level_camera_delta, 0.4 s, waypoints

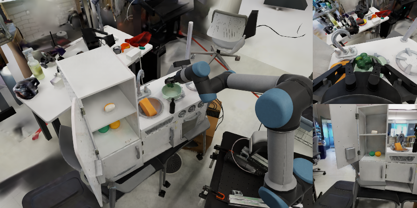R 85 902 1004, -44 73 52, 86 19 47, 49. Camera 1312, 0 74 68, 100 0 0

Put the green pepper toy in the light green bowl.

R500529501500499500460
